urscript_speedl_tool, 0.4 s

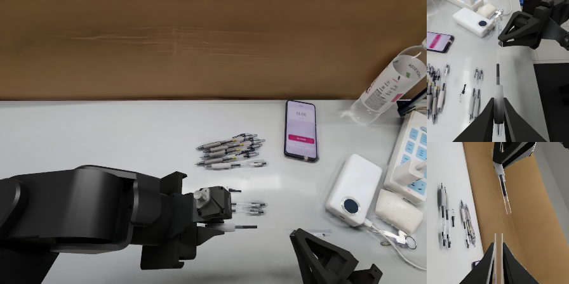R 152 379 49, -63 -10 77, 23 -97 7, 10. L 21 345 58, 75 66 2, 2 1 -100, 11. Camera 485, 5 87 49, 100 -5 0

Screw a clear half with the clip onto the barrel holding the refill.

speedl(in_tool([0.002, 0.001, 0.002, 0.00, 0.00, 0.00]), a=5) # right
rq_move(247) # right
speedl(in_tool([0.000, 0.000, 0.000, 0.00, 0.00, 0.00]), a=5) # left
rq_move(242) # left
